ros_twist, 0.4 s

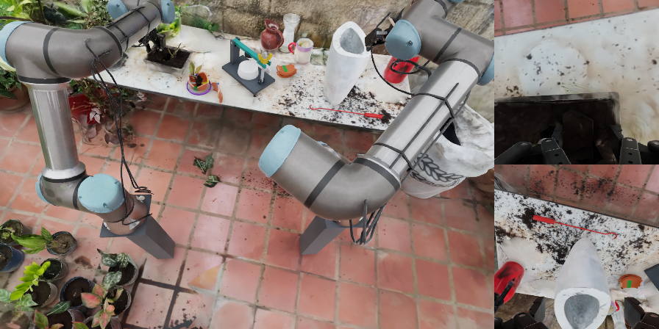R 370 -475 391, 49 -4 -87, 0 100 -4, 88. L 720 350 119, 1 0 -100, 35 94 1, 55. Camera -355 -7 947, 49 -4 -87, -4 -100 2

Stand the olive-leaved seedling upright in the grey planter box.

right_twist: {linear: {x: 0.000, y: 0.000, z: 0.000}, angular: {x: 0.00, y: 0.00, z: 0.00}}
right_gripper: {position: 0.088}
left_twist: {linear: {x: -0.063, y: -0.058, z: 0.006}, angular: {x: -0.27, y: -0.19, z: 0.90}}
left_gripper: {position: 0.088}
